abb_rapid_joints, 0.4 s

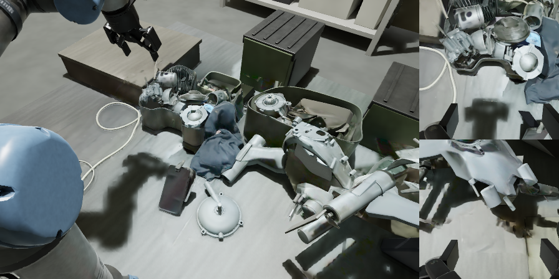R joints -71 -55 -112 -76 83 14, 379 -386 412, 47 2 -88, 4 -100 0, 88. L joints -51 -95 -80 -83 81 21, 566 565 390, 27 0 -96, 25 -96 7, 88. Camera 136 0 822, 52 39 -76, 60 -80 1
T_ROB_R: MoveAbsJ [-71.3,-54.7,-112.3,-75.9,82.9,14.0], vmax, fine, tool0;
T_ROB_R: g_MoveTo 87.6;
T_ROB_L: MoveAbsJ [-51.5,-95.4,-79.6,-82.7,80.7,21.3], vmax, fine, tool0;
T_ROB_L: g_MoveTo 87.6;

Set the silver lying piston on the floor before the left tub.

T_ROB_L: MoveAbsJ [-54.6,-118.4,-62.0,-81.5,86.2,11.8], vmax, fine, tool0;
